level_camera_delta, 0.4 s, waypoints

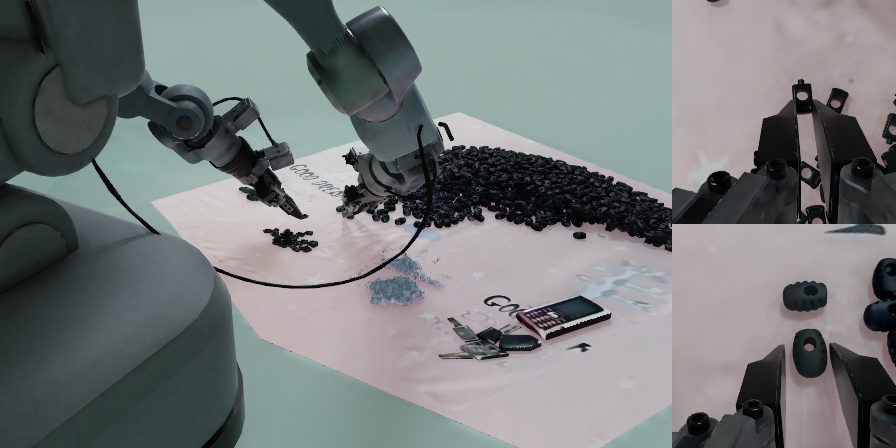R 22 698 1348, -31 73 61, 89 0 46, 22. L -74 675 1300, 60 76 23, 25 10 -96, 8. Camera 711, 0 47 88, 100 1 0

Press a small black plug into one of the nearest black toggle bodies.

R502499501499501499501 L500500500500500500492
